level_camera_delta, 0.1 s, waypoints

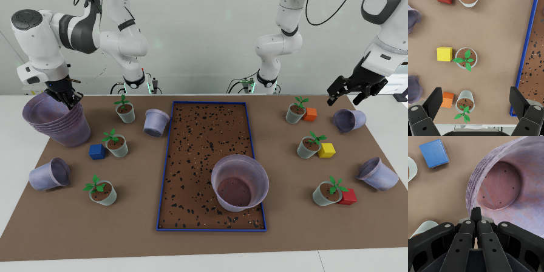R -514 585 555, -18 98 3, -97 -18 14, 2. L 462 462 469, -3 100 1, -100 -3 -7, 88. Camera 802, 2 81 58, 100 -2 0

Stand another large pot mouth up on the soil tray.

R500458499500499499498
